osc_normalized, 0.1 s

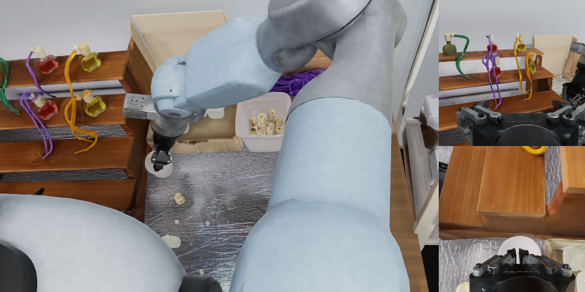R 427 132 14, -4 40 -92, 99 10 0, 7. L 299 322 187, 92 -28 -26, -28 -96 3, 104. Camera -24 -208 840, 52 20 -83, 11 -98 -17

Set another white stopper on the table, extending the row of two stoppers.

[-0.001, 0.004, 0.001, 0.000, 0.000, 0.000, 1.00, 0.000, 0.000, 0.000, 0.000, 0.000, 0.000, -1.00]
